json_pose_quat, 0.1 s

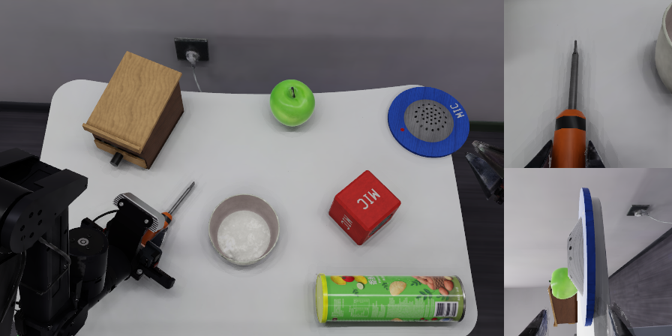R 447 -407 14, 71 69 -10, -5 -9 -99, 39. L 308 138 13, 70 -48 -54, -57 -82 -1, 20. Camera 7 0 865, 43 -2 -90, 0 -100 2
{"right": {"position": [0.447, -0.407, 0.014], "rotation": [0.615, -0.687, 0.276, -0.271], "gripper": 0.039}, "left": {"position": [0.308, 0.138, 0.013], "rotation": [0.138, 0.836, -0.264, 0.461], "gripper": 0.020}}

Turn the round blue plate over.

{"right": {"position": [0.451, -0.403, 0.015], "rotation": [0.633, -0.683, 0.257, -0.257], "gripper": 0.040}, "left": {"rotation": [0.139, 0.835, -0.265, 0.461], "gripper": 0.000}}
